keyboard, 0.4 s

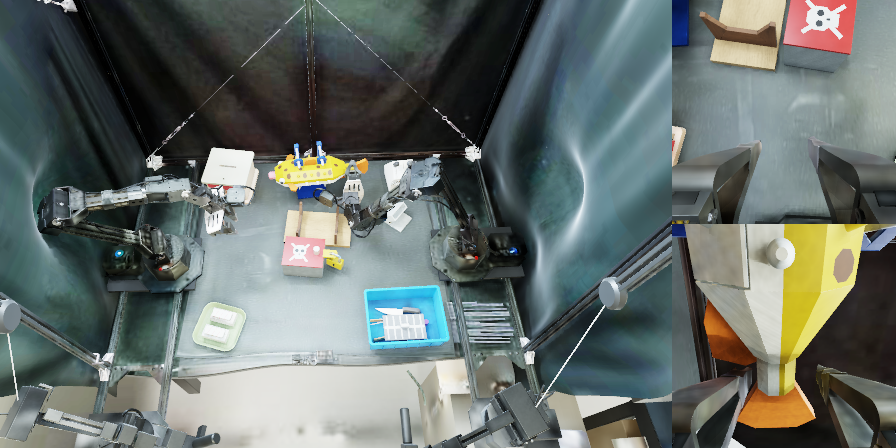R 69 1214 978, -9 -3 100, -1 -100 -4, 48. L -289 1181 727, 46 89 4, 8 0 -100, 40. Camera 1340, 1 85 53, 100 -1 0

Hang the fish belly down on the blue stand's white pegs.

R> z4
